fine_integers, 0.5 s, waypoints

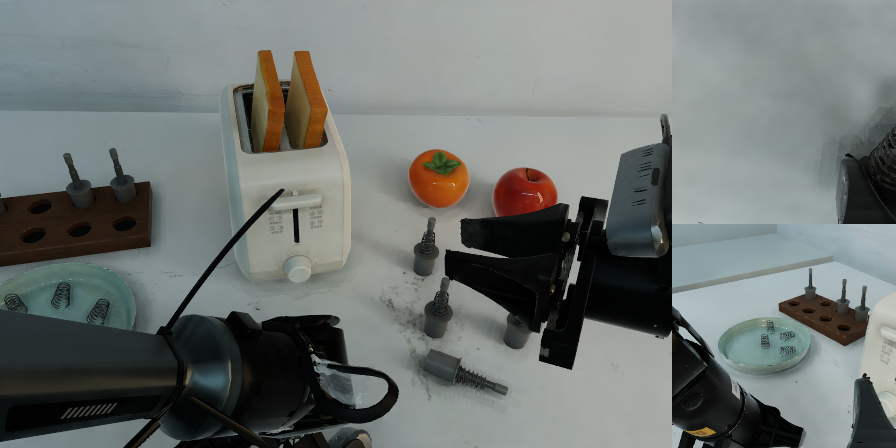R 297 -76 226, 45 87 -18, 89 -46 0, 29. L 284 110 18, 37 32 -87, -68 74 -2, 25. Camera 19 29 507, 73 -2 -68, -1 -100 2
29728,-7615,22603,-17100,-10365,-14288,2944,28396,11005,1818,-9660,24695,2316,2548

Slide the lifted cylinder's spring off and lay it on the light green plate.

29722,-7605,22599,-17093,-10377,-14285,3011,28174,11040,1898,-9576,24663,2463,0
